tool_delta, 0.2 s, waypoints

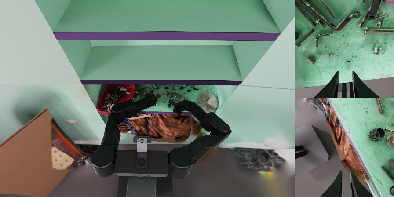R 224 1192 633, -32 94 16, 50 2 87, 13. L 20 1226 717, 1 99 12, 99 0 -13, 22. Camera 1258, 0 84 54, 100 0 0

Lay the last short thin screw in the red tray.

R485510490500500499501 L501503503501500500502
